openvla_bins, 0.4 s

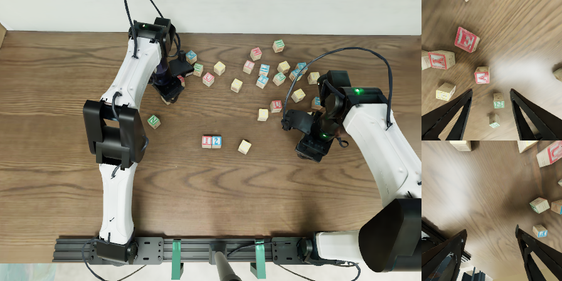R 270 9 704, -1 34 94, 49 -82 30, 79. L -137 -150 799, 0 34 94, 67 70 -26, 63. Camera 787, 2 -32 -95

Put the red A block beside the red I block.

128 128 128 128 128 128 202 128 129 132 127 130 128 156
